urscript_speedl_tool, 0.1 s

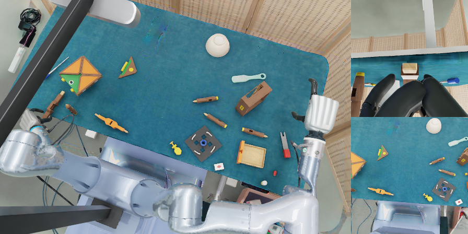R 407 833 324, -34 60 72, 25 -68 69, 106, tips -30 63 143, -38 155 146, -39 76 93, -50 75 74, -64 75 60. L -578 1201 389, 37 64 67, -87 0 49, 39, tips 13 91 125, 34 120 150, 30 72 85, 43 79 70, 57 75 56. Camera 1224, 0 95 30, 100 0 0

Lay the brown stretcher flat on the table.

speedl(in_tool([0.000, 0.000, 0.000, 0.00, 0.00, 0.00]), a=5) # right
rq_move(0) # right
set_thumb([0.000, 0.000, 0.000]) # right
set_index([0.000, 0.000, 0.000]) # right
set_middle([0.000, 0.000, 0.000]) # right
set_ring([0.000, 0.000, 0.000]) # right
set_little([0.000, 0.000, 0.000]) # right
speedl(in_tool([0.011, 0.004, 0.019, 0.00, 0.00, 0.00]), a=5) # left
rq_move(164) # left
set_thumb([0.000, 0.000, 0.000]) # left
set_index([0.000, 0.000, 0.000]) # left
set_middle([0.000, 0.000, 0.000]) # left
set_ring([0.000, 0.000, 0.000]) # left
set_little([0.000, 0.000, 0.000]) # left
